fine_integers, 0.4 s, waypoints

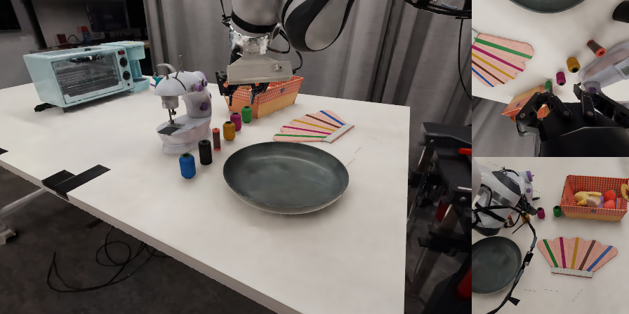R 659 -126 106, 28 -39 -88, 83 56 2, 57. Camera 390 518 320, 36 -80 -49, -92 -39 -3
65882,-12613,10556,12545,23649,-3005,5654

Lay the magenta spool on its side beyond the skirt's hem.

67196,-13258,9271,12422,23494,-3445,5592
